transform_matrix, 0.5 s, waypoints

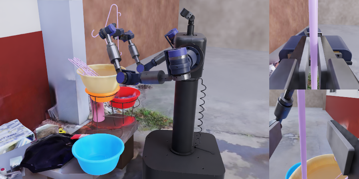R 482 -239 660, 16 99 -1, 99 -16 0, 45. L 482 -231 729, -13 -99 0, -99 13 -1, 7. Camera 77 1706 956, 13 -93 -34, -99 -14 0
right matrix: 0.005 0.987 0.161 0.482 0.009 -0.161 0.987 -0.239 1.000 -0.004 -0.009 0.660; gripper: 0.045
left matrix: -0.007 -0.991 -0.131 0.482 -0.001 0.131 -0.991 -0.231 1.000 -0.007 -0.002 0.729; gripper: 0.007

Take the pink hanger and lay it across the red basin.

right matrix: 0.005 0.987 0.160 0.482 0.009 -0.160 0.987 -0.229 1.000 -0.003 -0.010 0.660; gripper: 0.000
left matrix: -0.010 -0.992 -0.129 0.484 -0.001 0.129 -0.992 -0.228 1.000 -0.009 -0.002 0.730; gripper: 0.000
